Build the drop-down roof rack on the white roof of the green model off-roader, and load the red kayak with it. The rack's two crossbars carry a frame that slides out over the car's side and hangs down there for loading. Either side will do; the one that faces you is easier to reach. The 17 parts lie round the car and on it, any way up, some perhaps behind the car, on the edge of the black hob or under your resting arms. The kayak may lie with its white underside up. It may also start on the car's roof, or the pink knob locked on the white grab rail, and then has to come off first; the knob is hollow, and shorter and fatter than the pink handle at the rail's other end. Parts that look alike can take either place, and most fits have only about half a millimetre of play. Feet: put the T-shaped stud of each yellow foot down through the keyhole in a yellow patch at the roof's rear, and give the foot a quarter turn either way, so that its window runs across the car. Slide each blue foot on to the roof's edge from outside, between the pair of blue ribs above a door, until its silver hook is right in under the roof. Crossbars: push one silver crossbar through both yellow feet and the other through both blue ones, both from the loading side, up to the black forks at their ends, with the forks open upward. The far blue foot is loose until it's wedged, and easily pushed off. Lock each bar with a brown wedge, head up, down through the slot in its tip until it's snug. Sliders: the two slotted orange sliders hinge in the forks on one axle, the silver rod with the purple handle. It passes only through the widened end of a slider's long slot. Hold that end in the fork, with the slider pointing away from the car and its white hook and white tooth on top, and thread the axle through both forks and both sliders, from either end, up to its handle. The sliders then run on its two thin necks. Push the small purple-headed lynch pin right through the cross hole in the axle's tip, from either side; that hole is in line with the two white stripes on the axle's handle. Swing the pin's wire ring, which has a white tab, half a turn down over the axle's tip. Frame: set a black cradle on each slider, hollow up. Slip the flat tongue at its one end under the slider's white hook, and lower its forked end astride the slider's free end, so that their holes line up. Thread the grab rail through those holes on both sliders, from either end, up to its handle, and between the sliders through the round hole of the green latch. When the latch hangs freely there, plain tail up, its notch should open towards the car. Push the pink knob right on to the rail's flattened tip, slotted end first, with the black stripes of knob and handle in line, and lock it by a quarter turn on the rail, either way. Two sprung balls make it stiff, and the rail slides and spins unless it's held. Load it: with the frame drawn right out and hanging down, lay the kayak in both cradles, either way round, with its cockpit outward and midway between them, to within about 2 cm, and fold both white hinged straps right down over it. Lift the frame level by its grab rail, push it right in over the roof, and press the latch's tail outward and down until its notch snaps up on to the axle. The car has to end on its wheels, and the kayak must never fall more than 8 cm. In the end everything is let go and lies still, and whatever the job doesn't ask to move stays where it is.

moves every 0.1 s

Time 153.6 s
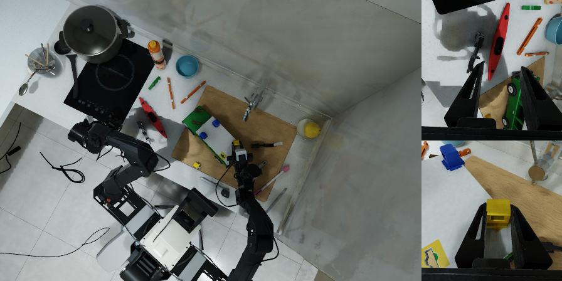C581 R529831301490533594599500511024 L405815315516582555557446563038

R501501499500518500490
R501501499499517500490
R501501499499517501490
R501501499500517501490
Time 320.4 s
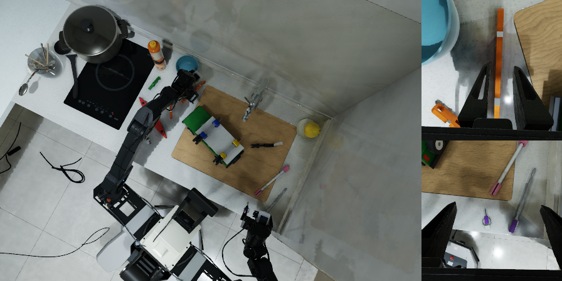C581 R550818228525571566593501464092 L481855369534586537569504428022

L500504503
hold
hold
hold
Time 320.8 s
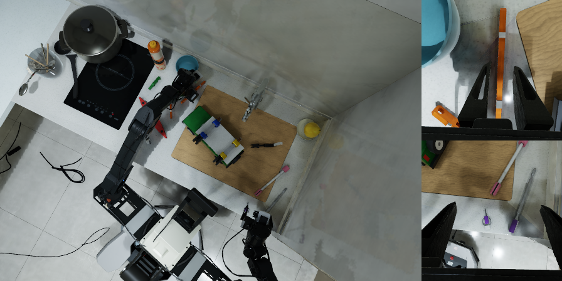C581 R550818228525571566593501464092 L481856369533587537569504428022

hold
L505506502
L509511504500500499500
L509515504
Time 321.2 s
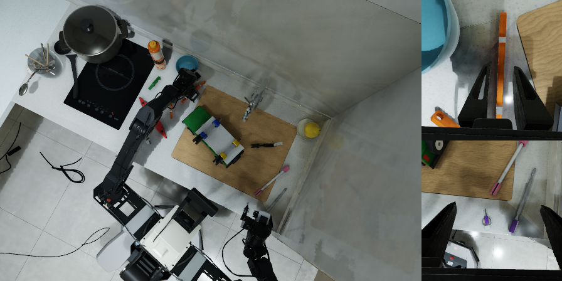C581 R550818228525571566593501464092 L482857370534587537569504427022

L507516502
L506512503
L505509503
L505508503
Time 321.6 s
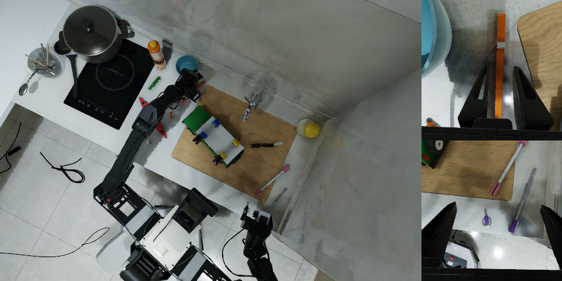C581 R550818228525571566593501464092 L484862371534587536568504427022

L504505502
L504506501
L504506501
L503506501
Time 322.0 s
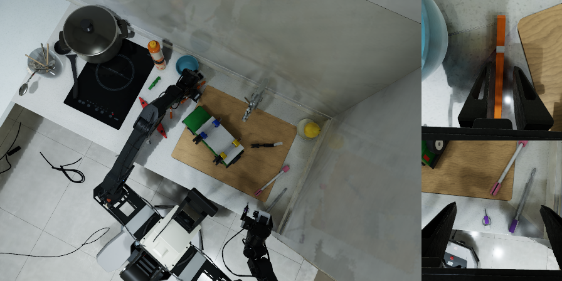C581 R550818228525571566593501464092 L485864372534587536568504427022

L502504501499499499477
L502501500499499499477
L502500500500500500491
L501500500500500500493
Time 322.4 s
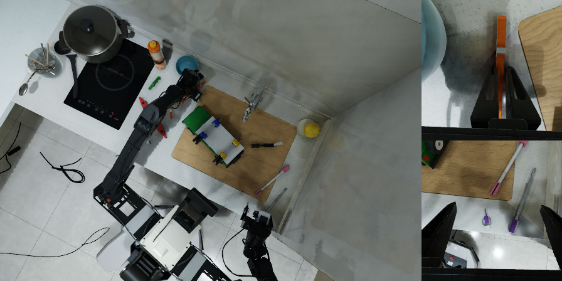C581 R550818228525571566593501464092 L485864372534587536569503428008

L501500500500500500493
L501499500500500500493
hold
hold
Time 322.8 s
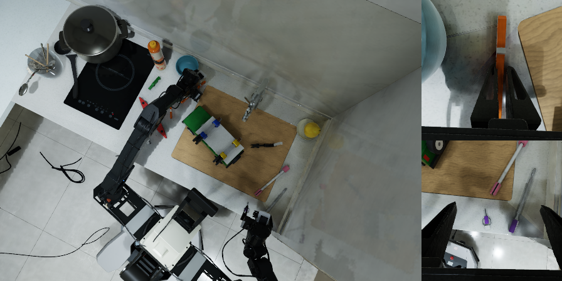C581 R550818228525571566593501464092 L485864372534587536569503428008

hold
hold
R506511501494503504460 L499492500
R512522501489506508460 L498485500
R517528502485507508460 L498477500
